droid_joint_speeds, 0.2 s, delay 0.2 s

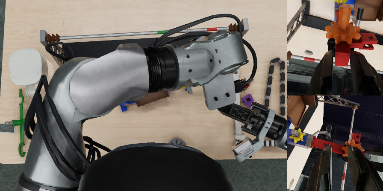R joints -21 -59 44 19 -79 -24 -57, 217 -131 165, 41 90 -14, -14 22 97, 18. L joints -119 8 -103 23 -9 12 -71, 295 -74 233, 26 8 -96, -33 94 -1, 20. Camera 109 20 821, 18 0 -98, 2 -100 0

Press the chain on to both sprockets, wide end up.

[-0.15, 0.37, 0.10, 0.30, -0.22, 0.26, 0.28, 0.78, 0.00, 0.00, 0.00, 0.00, 0.00, 0.00, 0.00, 1.00]
